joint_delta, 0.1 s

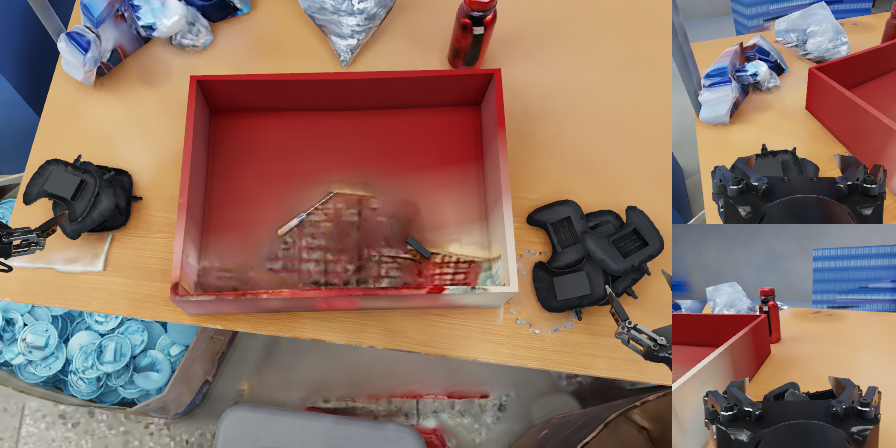R joints -85 61 84 111 25 -33 -63, 417 -437 170, 88 39 -28, 40 -92 -3, 88. L joints 134 -27 -105 -114 -66 34 31, 424 444 188, 75 -31 -58, -39 -92 -1, 88. Camera 117 -37 1135, 33 4 -94, 13 -99 0

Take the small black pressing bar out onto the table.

R500492498512499498498460
